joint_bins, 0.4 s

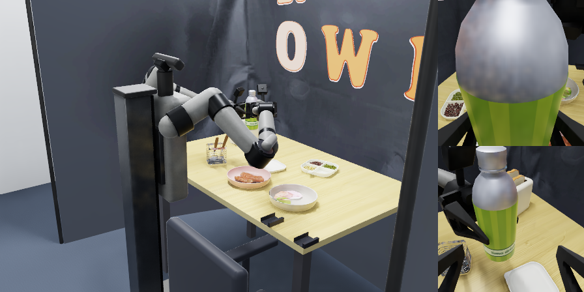R joints -24 50 -24 -140 57 34 -8, 505 20 315, 50 83 -26, 86 -52 0, 89. L joints -52 63 -63 -95 67 -21 -50, 533 101 269, 26 -96 -10, -97 -26 -1, 61. Torso joints 560. Base. Camera -735 -1447 843, 54 77 -34, 82 -57 0

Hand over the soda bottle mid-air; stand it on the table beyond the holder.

131 147 134 122 138 116 124 255 130 139 128 128 132 123 125 61 128 128 128 128
